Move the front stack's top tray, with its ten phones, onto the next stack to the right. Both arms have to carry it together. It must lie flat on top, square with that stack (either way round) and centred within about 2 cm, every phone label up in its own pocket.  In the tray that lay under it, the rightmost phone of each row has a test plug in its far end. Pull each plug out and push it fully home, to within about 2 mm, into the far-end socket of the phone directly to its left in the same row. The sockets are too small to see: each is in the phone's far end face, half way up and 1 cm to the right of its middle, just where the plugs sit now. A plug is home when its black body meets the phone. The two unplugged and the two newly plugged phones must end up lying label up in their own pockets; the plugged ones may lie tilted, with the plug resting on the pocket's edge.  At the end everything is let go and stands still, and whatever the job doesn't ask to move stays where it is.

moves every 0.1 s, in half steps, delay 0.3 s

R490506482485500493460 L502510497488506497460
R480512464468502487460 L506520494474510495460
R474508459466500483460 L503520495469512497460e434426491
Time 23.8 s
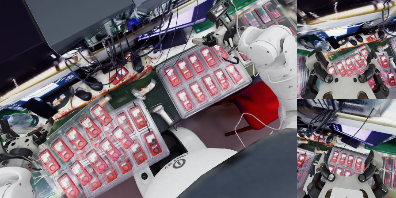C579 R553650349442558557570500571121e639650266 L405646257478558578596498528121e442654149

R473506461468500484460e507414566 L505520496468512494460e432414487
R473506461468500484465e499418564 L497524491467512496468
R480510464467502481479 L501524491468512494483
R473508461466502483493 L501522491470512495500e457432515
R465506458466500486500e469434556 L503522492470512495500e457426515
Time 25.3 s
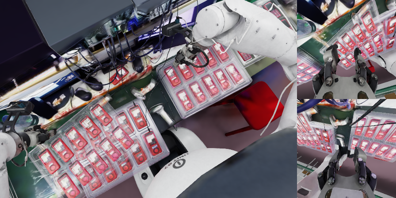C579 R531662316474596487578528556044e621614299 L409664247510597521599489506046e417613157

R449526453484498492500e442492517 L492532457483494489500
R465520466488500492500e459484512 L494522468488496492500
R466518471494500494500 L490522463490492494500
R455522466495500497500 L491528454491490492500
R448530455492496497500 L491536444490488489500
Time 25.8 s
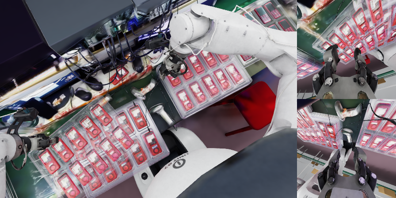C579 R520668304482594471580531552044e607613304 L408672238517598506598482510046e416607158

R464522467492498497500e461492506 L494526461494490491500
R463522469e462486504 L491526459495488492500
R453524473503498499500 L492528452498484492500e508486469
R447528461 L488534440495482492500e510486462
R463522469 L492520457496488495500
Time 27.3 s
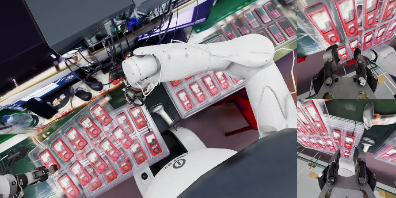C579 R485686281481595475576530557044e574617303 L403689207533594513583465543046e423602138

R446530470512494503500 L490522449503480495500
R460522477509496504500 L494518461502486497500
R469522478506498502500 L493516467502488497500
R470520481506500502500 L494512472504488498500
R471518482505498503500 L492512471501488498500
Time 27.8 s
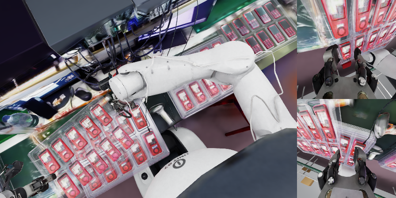C579 R472692274478596482573528562044e563620299 L401693198533592521575460553046e427600132

R478514486503498502500e476490489 L496510476501492498500
R482512491503500502500e479484491 L497508482501494498500
R486508496 L498506485501494498500
R489506495504498500500 L499506487
R490506494 L499506487501496498500
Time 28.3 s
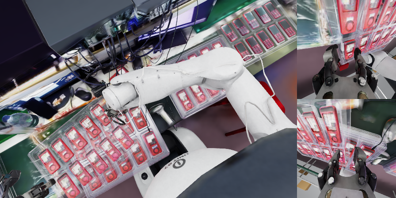C579 R465696270476596486572528564044e556621296 L400696192533591526570458558046e428598130

R491506496 L498504489
R491506496502500501500e487484494 L496504488500496500500
R492508495e486480496 L497504491500494500500
R494504501 L498504492
R498500503 L499502494
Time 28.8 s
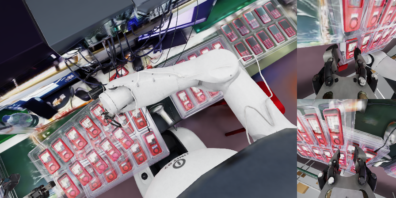C579 R463697268475596487571527565044e553620294 L399697190533590528567456559046e429598129

L500500496
hold
hold
hold
hold
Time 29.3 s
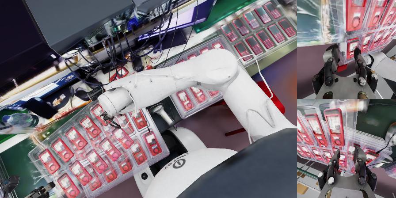C579 R462698268475596488571526565044e551618293 L399697189533590529566456561046e429598128

R499506502 L500506500
R501510503 L500510500
R502514501 L503512499
R503514499 L503512499
R503514502e494486498 L503514499
R502514504e492480497 L500514500
R502512508 L500512500
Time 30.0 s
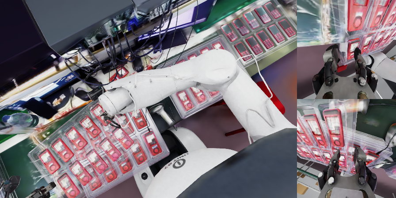C579 R462700268475596488571526565044e551618293 L399699188532590529566456561046e429598129

R500512504 L500512500
R500512500 L500512500
R501514498 L500512500
R501514498e491488496 L500510500
R500514500e489484495 L500512500
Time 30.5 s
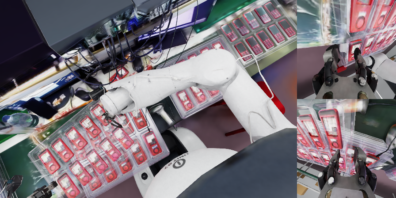C579 R462702269475596488571526565044e550616293 L399702188533590530566456561046e428599130

R500510504 L500514500
R500510504 L500514500
R500508500 L500510500
R501506498 L500506500
R499504497e495492497
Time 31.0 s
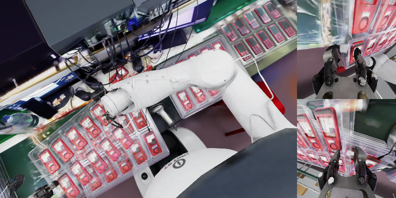C579 R462705269475596488571526565044e549615292 L399705188533590530566456561046e427599131

Re495492497
hold
hold
hold
R502502501502500501460 L500500500501500498460
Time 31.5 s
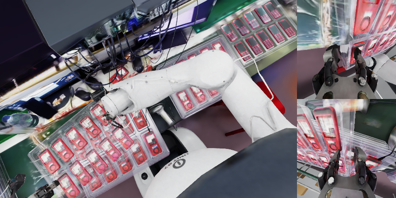C579 R462706268475596488571527565043e548614292 L399706188533590529566456561046e427600131

R502502501502500501460 L500500500501500498460
R507504504501500498470 L494504494498498503467
R503502502501500498481 L494504494498498503468
R503502502501500498481 L494504494499500502469
R503502502501500498481 L496504495497500501469
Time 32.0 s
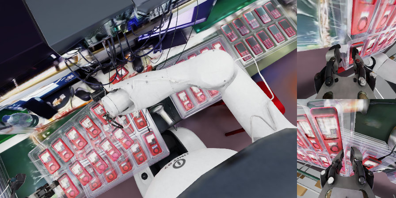C579 R462706268474596489571527565020e549614292 L400705189534589530566454560032e427600131

R502496501 L496500495497498501470
R502492501 L501492498497500501476
R502480501 L501480498497500501476
R500470500 L498470499499500502476
R496464502e499462502 L494466501
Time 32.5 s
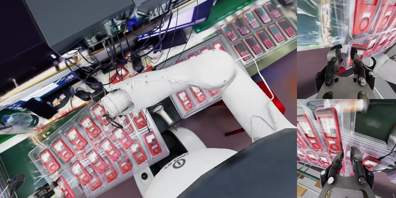C579 R462706268475596489571526565020e548614292 L399705188533590530566455561024e427599131

R496464502e497458501 L494466501
R495476504 L496476502
R495488504 L496488502
R499496502 L497496501
R497496501 L496496500
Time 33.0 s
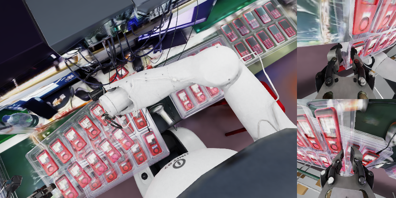C579 R462700268476596489571526565020e548608292 L400699188533590529566456561024e429598129

R497496501 L496496500
R497496501 L497496501
L497496501
hold
hold
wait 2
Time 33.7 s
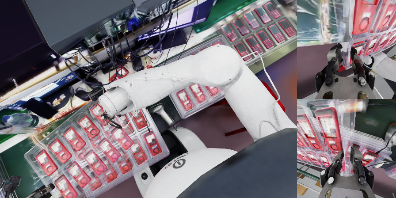C579 R462699268475596489571526565020e549607293 L400698188533590529566456561024e430597128

R525500509 L521500511
R549500520498502499490 L543500525
R566500526 L558500535501504498490
R568498527500504500490 L563500535501506498490
R568498527 L561500534
R569498525498504499490e557472522 L561500534502506501490
R568498527e556468520 L563500535
R569498530500504500490 L566500535501506498490
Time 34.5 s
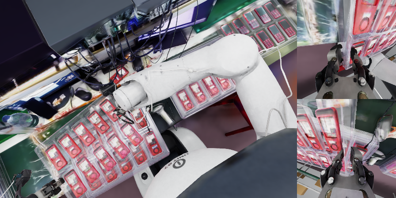C579 R475699273475596489572526564020e560605299 L411698195533590528566456561024e431596126

R545500519 L544500524
R546500520 L544500524
R558498525503502499490e550476508 L554500530
R572498529e559474507 L564502537500506500490
R549500520 L545502526
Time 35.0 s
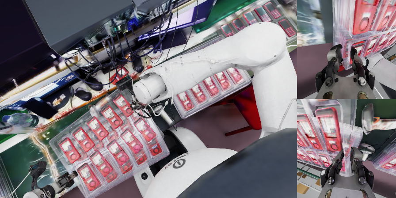C579 R490699279475596489574527562020e574601304 L424698202534590528568456559024e431596126

R546500520500504500490 L544500524
R558498525 L554500530502504501490
R570500528 L564502537503506499490
R547500519 L546502525
R547500519501504498490 L547502523
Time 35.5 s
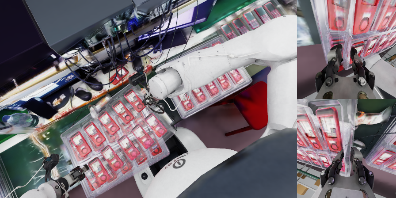C579 R504698285474596490575526561020e586597305 L436698209534590527569456558024e430597128

R558500525 L557502529498504499490
R572500529498504499490 L569500533499506497490
R547500519 L547500523
R546498520500504500490 L547500523
R558498525 L557502529500504500490
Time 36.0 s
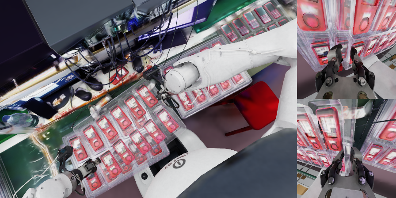C579 R518698290475596491576526560020e600595304 L449698216535590527570456556024e427600132

R570500528501504498490 L568502534501506498490
R546500520 L548502521
R546500520e552510481 L548500521501506498490
R559498523500504500490e568514475 L558500528
R570500528500506500490 L568502532
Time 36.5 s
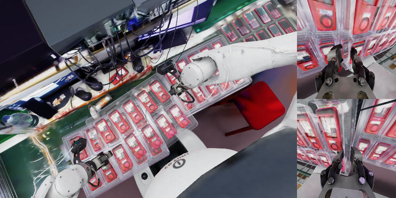C579 R532698296475596491578525558020e614593301 L461698223536590526571456554024e423604139

R544500521 L546500520e491532530
R544500521500504500490 L548500521501506498490e492536531
R559498526 L560502529501506498490
R572498529502506501490 L569500533499506497490
R544498521e549526467 L547500523
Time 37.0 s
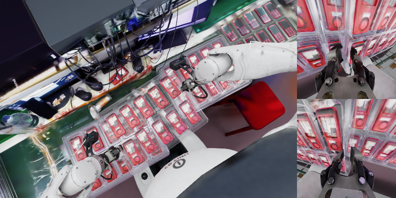C579 R545698301475596492579525556020e627596295 L472698230536590526572456553023e420610147

R543498523 L545500522
R557498527500504500490 L557500529500504500490
R568500532 L568500534503506499490
R543498523 L547500523
R543498523502504501490 L547498523
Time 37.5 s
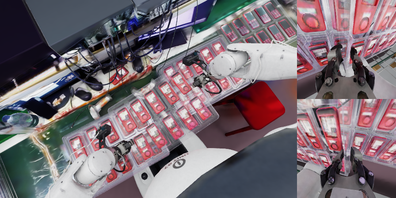C579 R559698306475596493580525555020e640601285 L485699236537590524573456551023e418618158

R557498527502504501490 L557498529501504498490
R565500532502506501490 L567500536
R540498526502506501490e517534466 L546500525
R541498524e513516473 L547498523499504497490e512516555
R561500523500504500490 L558498528498506499490e512504577
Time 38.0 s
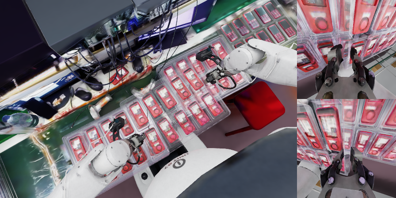C579 R574698311475597493581524554020e651615273 L498699244538589524575455549023e419627172

R572502525 L567498536502506501490
R546500517e507504481 L544500524
R546500517e508492488 L545500522503506499490
R561502520498504499490 L559500526e525496573
R574504526499506497490 L568498534e534494584
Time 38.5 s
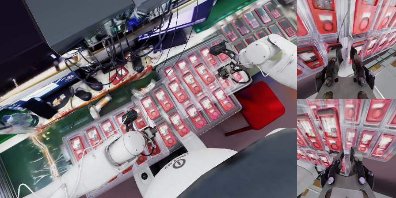C579 R587697317474596495582525551020e655623263 L510699251538589523575455548023e423631189

R547502519 L546498525
R547500519e506488494 L546498525503506499490
R560500522498504499490e506482494 L558500528501506498490e538500560
R574502526 L570498535e547498571
R550502515 L547498523
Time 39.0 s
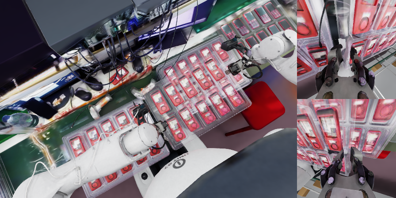C579 R599697322474597496583524550020e656623260 L521699257539589523576455546023e429630203

R550500515500504500490 L547498523503504499490
R560500522 L558498528500506500490e545490555
R573500528500506500490e503476507 L570498535e554484563
R546498520e502472508 L543498525
R546510517 L545508522
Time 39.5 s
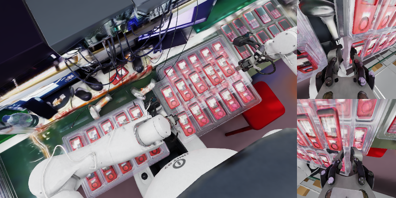C579 R613697327474597496584524548020e657621259 L534699264540589521577455545023e438631215

R556520524 L558518525e553492543
R546518520 L549516520e545480541
R526536515 L528534516
R520558513 L522556514
R517548504 L521544504
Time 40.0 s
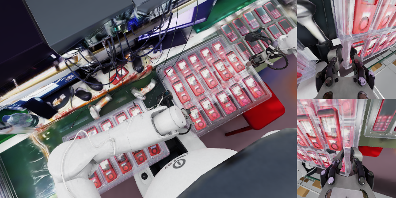C579 R627699334474597497585525547020e656617262 L546701271540589521577455544023e449629226

R502534511e483480537 L504532512e519478519
R488532526 L493532526e515468521
R477526543 L477524547
R474516552 L472512558
R480506542 L480504546
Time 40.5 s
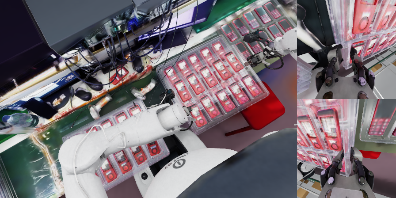C579 R629709338474596497585525546020e653614269 L549711275541589521577454544023e455627230

R482506536 L482502539
R482508536 L484502540
R481504540 L482502543
R488504530 L488500533
R495504516 L495500518
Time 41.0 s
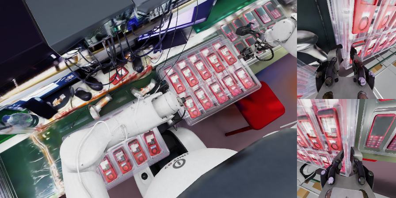C579 R622711349474596497585525546020e643611283 L542713287540589520578455544022e457623233

R495506511 L497502515
R496508514 L497504515
R496508514 L496504517
R496506509 L499504513
R497504508 L501502510
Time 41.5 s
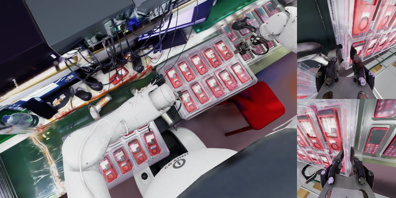C579 R619712356474596497585525546020e636611290 L539714293540589521578455544022e459621234

R500508504 L502506508
R501512503 L502510504
R501514498 L503512502
R501512498 L503512502
R501508498 L503508502
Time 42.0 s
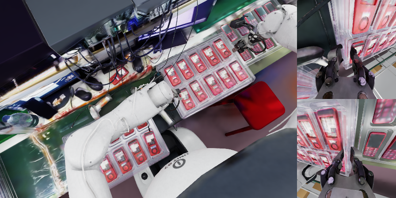C579 R617713359474597497585524546020e632613293 L537715296540589521578455544022e460621235

R501504498 L504504500
L503504499
L503504499
L503504499
L503504499
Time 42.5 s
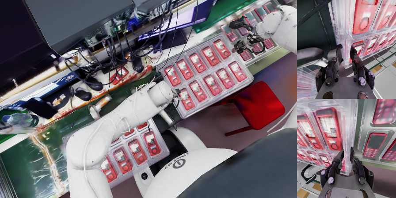C579 R618715359474597497585524546020e631613293 L537716296540589520578455544022e461622235

L504504500
L503504499
R501500498498500499514 L503502499503502499529
R501498498498500499512 L503500499503502499529
R502490501500500500510 L498496496502502501524
R503484502 L498490492502502501506
R495458490 L492468490506516506500
R483436475 L490450486510530511500
R463430465 L478446486515536514500
R452438460502498501500 L472452480514538516500
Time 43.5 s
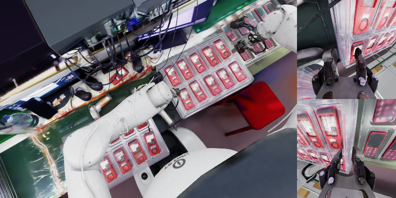C579 R618712358475597495586524546031e633613292 L536714296540589521579455541050e459620235

R445454455 L468462475512536515500
R444466454500498500500 L467470474510534514500e474456488
R461480468 L474484478506522509500e480476490
R461482468 L478488479506522506500
R458482459498500499500 L470490473508532510500
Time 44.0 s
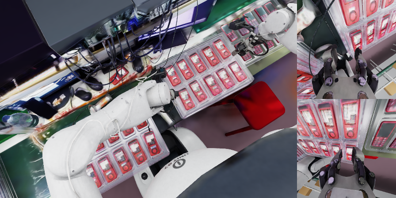C579 R610700347477597495586523546031e645610281 L530702292536591520592462511050e455605235

R462484466 L472494477506524509500
R461484468499500497500 L470498476505522510500
R455484459 L467500470507530512500
R459486467498498499500 L472500477506524509500
R463486469 L472502477505524508500e484488488
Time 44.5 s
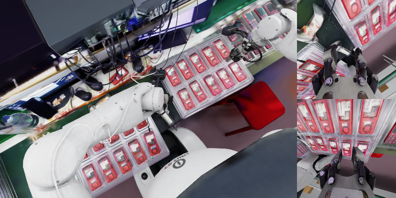C579 R600696337478597493586522546031e649611276 L523698288533592519594469489050e450597232

R454486461498500496500 L466502471505530510500e483484486
R461488468 L476502475505522508500
R459490471498496499500 L476502475505524508500
R449488465497498498500 L470502473505530510500
R457490470 L474504478503522509500
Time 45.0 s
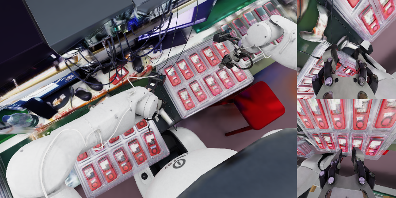C579 R590694328481598491587521545031e650612275 L515697283530594518591478466050e447592229

R457494470498498496500 L476504478503524509500
R449494465 L470504473503530509500
R458496469 L474504478503522507500e489492488
R457498470495498497500 L474504478503524507500e489494488
R446498465493500496500 L475504472503532509500
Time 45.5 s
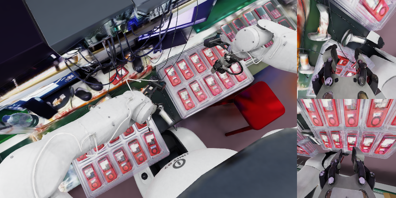C579 R579691320483598489587520545031e647610278 L508697278527595516582486445050e446587227

R458498473e478502524 L479504477502522508500
R458498473498498496500e478508524 L478504479503524507500
R446502465496498495500 L472506477505532508500
R455502471497496498500 L478506479502522508500
R455500474497498498500 L480506480502522508500
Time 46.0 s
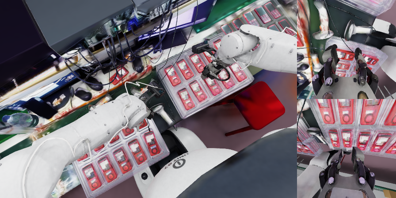C579 R567691313485598486587520545031e642608285 L502697274524596515569494428050e444583225

R446498470495500497500 L476508478503532509500e489496491
R455498474 L481508478501524506500e489500491
R457500475498498496500 L482508479500522504500
R444500469496498495500 L479508477502532508500
R454500475 L481506481502524508500
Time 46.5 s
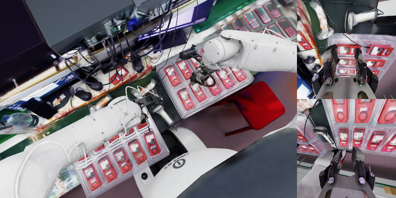C579 R555691305488598482587519545031e633607292 L496698271520597514550502413050e443580223

R456502476497498498500 L482508479500524507500
R446502473496500495500 L478510479502532508500e491500492
R455502478 L481508481501522506500e489502491
R455502478497500498500 L485508479500522504500
R445504472493500496500 L482510476500532507500
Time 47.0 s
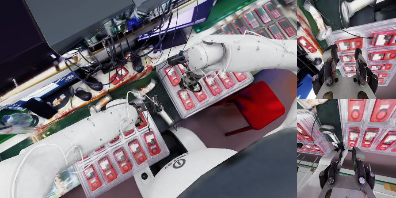C579 R543691298491597479587518546031e623607298 L491698268517598512528507404050e442578221

R453502477 L485508483498524506500
R453504477498498496500 L485508483498524506500
R443506473496500495500 L482510484500532507500
R453504477 L486510481500524504500e493504496
R454506480497500498500e442490508 L489510481498524506500e492506495
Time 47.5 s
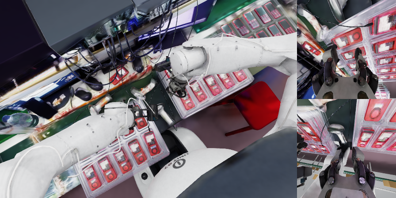C579 R531691292494597475587517546031e609608303 L486700265515598511506510401050e441578220

R444506476495500497500e428488509 L487510480500530507500
R455504485 L494508484500524504500
R452506486498500496500 L489508481497524505500
R443510478494500494500 L485508483498532506500
R454506480e438488496 L488508485498524506500
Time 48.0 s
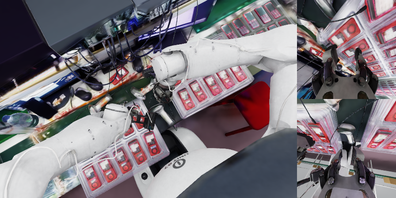C579 R518693285497596471587517546031e594608306 L482701263512599509481511402050e440578219

R453508481498500496500e436484492 L489508484498524506500
R443510485499500494500 L489510481498532506500
R455506485 L489510484497524505500e496506500
R454510490498500496500 L489508484497526505500e497506501
R441514493497500493500e417490473 L491508485498534506500
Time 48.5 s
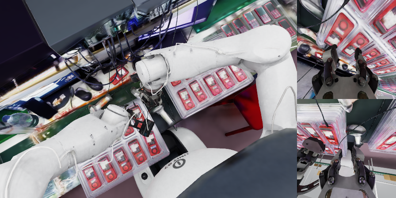C579 R505695280500595468588515546031e579608305 L479702261509599508459511410050e440577219

R437520502503500492500e407484464 L485510483497538508500
R449518520508502491500 L487510482496536507500
R468510517507502493500 L490508486497522505500
R476508518506502494500 L492506490497520505500
R482510521506502494500 L493506488497524505500
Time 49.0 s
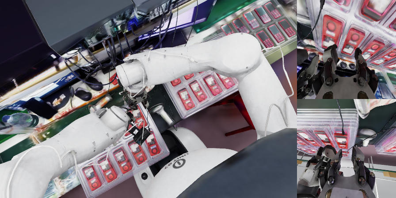C579 R492698278505594467588511546031e561607299 L476703259506600505434508425050e441577219

R483510522508502495500e461486475 L494506491497522505500
R488508516505502496500e467482477 L494504491497516505500
R491504521507500497500 L494504491498514503500e501502503
R493502519507502497500 L494504491498516503500e499504502
R493502515 L497506491496514502500
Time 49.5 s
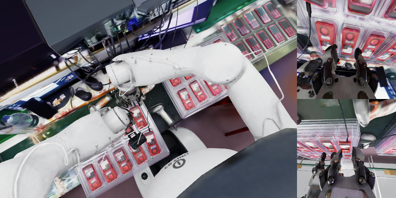C579 R486701281509595471589505545031e551607294 L475704257504600503421505439050e443576221

R494502513504500498500 L498506492496512502500
R495504511e479490482 L498506492498514503500
R494504510504500498500e477488480 L495504490498514503500
R496500517507502497500 L497504491498508503500
R497498508 L498504492
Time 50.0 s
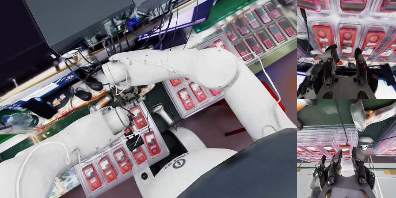C579 R484702284511596473589502545031e547606291 L474704257502600502414503448050e444575221

R498498503 L498504492
R499498502 L498504492
L498504492
L499502494
L500502496
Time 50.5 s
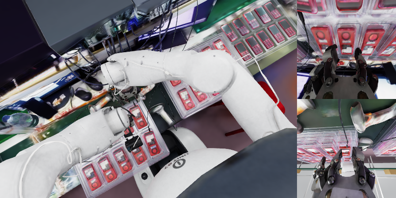C579 R484703286512596475590500544031e544605289 L474704257501600502412502452050e445575222

hold
hold
hold
hold
R501504498500498500491 L498504503
